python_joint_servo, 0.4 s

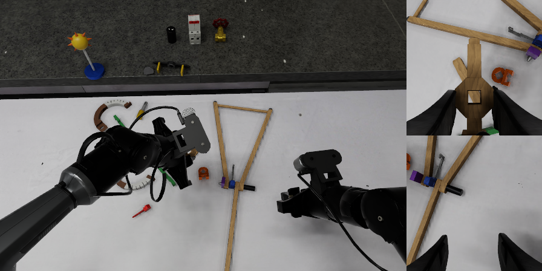R joints 11 68 -45 11 49 -2, 249 -225 139, 39 22 -90, 15 -97 -18, 41. L joints -36 105 -79 -10 38 40, 360 3 142, 39 -37 -84, -90 -36 -25, 31. Camera 91 -23 710, 48 -2 -88, -5 -100 0
right.servo_j([0.193, 1.194, -0.779, 0.194, 0.852, -0.030])
right.gripper.move(0.041)
left.servo_j([-0.635, 1.835, -1.377, -0.173, 0.658, 0.707])
left.gripper.move(0.031)

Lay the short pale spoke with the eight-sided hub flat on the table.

right.servo_j([0.228, 1.177, -0.801, 0.296, 0.880, -0.271])
right.gripper.move(0.042)
left.servo_j([-0.782, 1.590, -1.097, 0.025, 0.469, 0.535])
left.gripper.move(0.000)
